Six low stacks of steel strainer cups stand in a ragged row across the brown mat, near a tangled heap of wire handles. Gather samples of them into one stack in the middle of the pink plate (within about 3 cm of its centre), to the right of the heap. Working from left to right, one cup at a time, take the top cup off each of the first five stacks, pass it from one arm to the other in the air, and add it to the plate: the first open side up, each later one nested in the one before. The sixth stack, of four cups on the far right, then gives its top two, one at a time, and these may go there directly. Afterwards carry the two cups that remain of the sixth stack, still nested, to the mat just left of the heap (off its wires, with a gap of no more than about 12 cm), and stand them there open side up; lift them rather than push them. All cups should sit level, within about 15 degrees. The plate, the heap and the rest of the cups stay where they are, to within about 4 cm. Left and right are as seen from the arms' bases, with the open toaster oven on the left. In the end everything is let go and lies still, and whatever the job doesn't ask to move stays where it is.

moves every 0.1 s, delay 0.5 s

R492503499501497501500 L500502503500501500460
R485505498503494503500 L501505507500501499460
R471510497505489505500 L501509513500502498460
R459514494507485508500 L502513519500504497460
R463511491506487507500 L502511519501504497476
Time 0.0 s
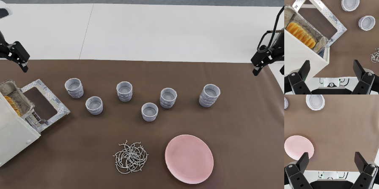C556 R605613345501600492600499503088e606557231 L397617350502600491600498502089e401558237

R462510486507487508500 L503512526502504496484
R460509485508485509500 L504513530502504495500
R464508486508486509500 L504511529502504495500
R461510485508485509500 L503513532502505494500
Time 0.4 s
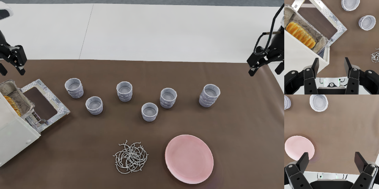C556 R601615346500600494600501509088e606557231 L397618350502599490600498501052e401559238

R458511485509485510500 L503515535502505494500
R462510486508486509500 L503513532502504494500
R461511485508486509500 L503514534502505494500
R459511485509484509500 L504515536502505494500
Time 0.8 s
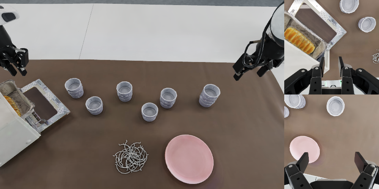C556 R590619346494600499597506523088e605556227 L398623354503599489600497497032e401560242

R463509486508486508500 L503512533502505494500
R461510485508486508500 L504513535502505494500
R459510485508485509500 L504515536502505494500
R464508487508486509500 L504512533502505494500
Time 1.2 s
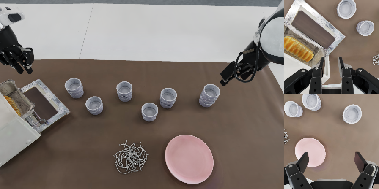C556 R578623345486599505592512538088e605555222 L398628361506599489600493493032e401563248

R463509487508486509500 L504514534502505494500
R460509487509485509500 L505515535502505493500
R464507487508486508500 L505512531502505494500
R462508486508486509500 L506514532502505494500
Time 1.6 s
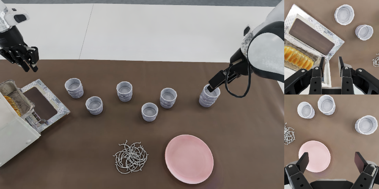C556 R567627343478597509584515552088e605555220 L399633368509599489599489488032e400567256

R460509487508485509500 L506516532502506493500
R465507488508487508500 L506514528501505493500
R463509489508486509500 L507517527501505493500
R459510489509485509500 L508520526501506493500
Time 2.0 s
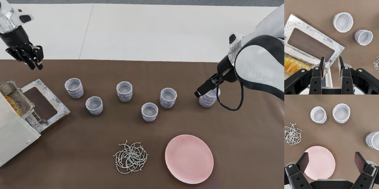C556 R555631342469594511574517565088e605555218 L399638375512599489598486484032e399572263

R464509491508487508500 L508517522501506493500
R462511493508486508500 L509520520501506493500
R459513494508485509500 L509522519501506492500
R463512497507487508500 L509519517501505493500
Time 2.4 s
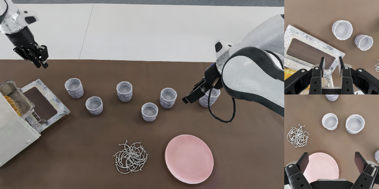C556 R544635340460591512563517576088e604555218 L400644382515598489596483479032e398579269

R460514498507486508500 L510521515501506493500
R457515498508485508500 L511524514502506493500
R461513498507487508500 L511521513502505493500
R459513499507487508500 L511522511503505493500
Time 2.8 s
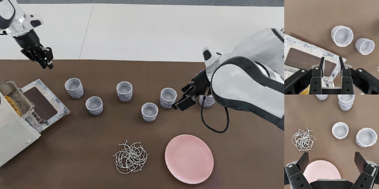C556 R533638337452587512549515586088e603555219 L402651387518598488594479474032e397585275

R458513499507486508500 L511522510503505493500
R460510501507487508500 L510520508503504493500
R462509502507488507500 L509517505503503494500
R465507504506490507500 L508514504502502494500
